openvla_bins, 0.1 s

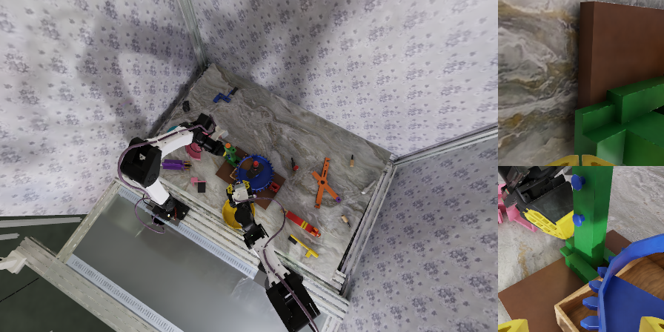R -50 82 824, -27 -81 53, 96 -28 7, 49. L -125 -63 947, 62 39 68, 65 24 -73, 0. Camera 942, 0 -23 -97

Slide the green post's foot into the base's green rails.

128 128 128 128 128 128 136 130 129 128 129 129 129 0
